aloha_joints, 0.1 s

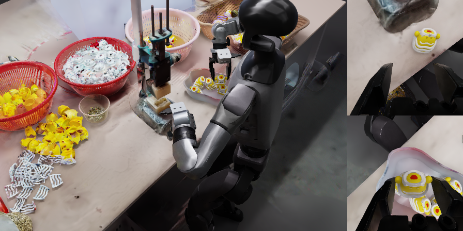R joints -29 -83 45 2 15 -29 74, 157 -210 100, -27 39 -88, 84 54 -2, 48. L joints -23 65 -32 -43 -75 66 17, 181 96 70, 27 -40 -88, -80 -60 3, 58. Camera -149 805 1004, 31 -61 -73, -90 -44 0
[-0.396, 1.136, -0.561, -0.744, -1.316, 1.144, 0.292, 0.71, -0.513, -1.446, 0.777, 0.037, 0.263, -0.513, 1.290, 0.60]

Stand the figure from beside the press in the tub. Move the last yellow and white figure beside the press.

[-0.160, 1.345, -0.391, -0.777, -1.207, 0.892, 0.120, 0.70, -0.534, -1.468, 0.852, -0.088, 0.239, -0.431, 1.216, 0.42]
